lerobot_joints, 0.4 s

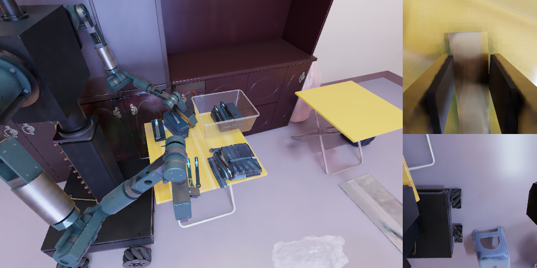R joints -70 73 99 -112 17 133 -5, 426 -414 295, 0 -1 -100, 2 -100 1, 80. L joints -100 -91 130 -72 14 75 -72, 521 288 20, 29 17 -94, 50 -87 -1, 24. Camera 439 -738 920, 10 71 -69, 99 -14 0
{"right_j1.pos": -70.5, "right_j2.pos": 73.4, "right_j3.pos": 99.4, "right_j4.pos": -112.0, "right_j5.pos": 16.6, "right_j6.pos": 133.2, "right_j7.pos": -4.6, "right_grip.pos": 100, "left_j1.pos": -100.5, "left_j2.pos": -91.4, "left_j3.pos": 129.6, "left_j4.pos": -72.2, "left_j5.pos": 13.7, "left_j6.pos": 74.7, "left_j7.pos": -72.3, "left_grip.pos": 30}

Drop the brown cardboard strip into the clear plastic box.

{"right_j1.pos": -70.5, "right_j2.pos": 73.4, "right_j3.pos": 99.4, "right_j4.pos": -112.0, "right_j5.pos": 16.6, "right_j6.pos": 133.2, "right_j7.pos": -4.6, "right_grip.pos": 100, "left_j1.pos": -98.2, "left_j2.pos": -88.5, "left_j3.pos": 129.1, "left_j4.pos": -81.7, "left_j5.pos": 12.6, "left_j6.pos": 80.0, "left_j7.pos": -70.4, "left_grip.pos": 0}
